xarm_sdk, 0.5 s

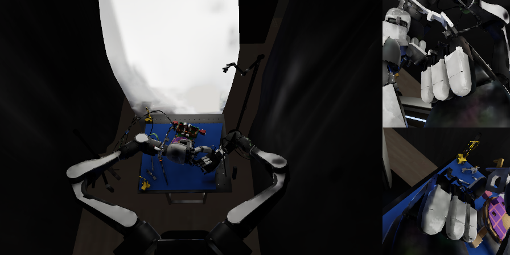R 345 -29 163, 36 93 0, 64 -25 73, 20, tips 47 97 65, 49 50 71, 27 75 4, 40 74 -11, 54 71 -26. L 362 -27 215, 19 -45 -87, -63 -74 25, 11, tips 31 -93 69, 27 -57 71, 13 -73 13, 26 -76 -3, 41 -77 -15. Camera -139 -24 1206, 53 0 -85, 0 -100 0
right.set_servo_cartesian([344.6, -29.3, 163.2, 89.8, -43.4, 158.9])
right.set_gripper_position(179)
right.move_thumb(46.9, 97.3, 65.3)
right.move_index(49.0, 50.1, 70.7)
right.move_middle(27.2, 74.8, 3.5)
right.move_ring(40.2, 74.4, -10.9)
right.move_little(53.9, 71.0, -25.8)
left.set_servo_cartesian([361.9, -27.0, 215.3, 164.1, -25.1, -33.4])
left.set_gripper_position(102)
left.move_thumb(31.2, -93.0, 68.8)
left.move_index(27.5, -57.0, 71.4)
left.move_middle(13.2, -72.9, 13.5)
left.move_ring(26.3, -76.2, -2.5)
left.move_little(41.4, -76.9, -14.5)

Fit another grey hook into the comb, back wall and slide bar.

right.set_servo_cartesian([345.6, -29.8, 163.5, 89.8, -43.1, 158.9])
right.set_gripper_position(0)
left.set_servo_cartesian([362.0, -27.4, 216.1, 164.1, -25.3, -33.6])
left.set_gripper_position(285)
left.move_thumb(30.6, -97.4, 70.2)
left.move_index(27.9, -54.1, 72.6)
left.move_middle(13.2, -72.9, 13.4)
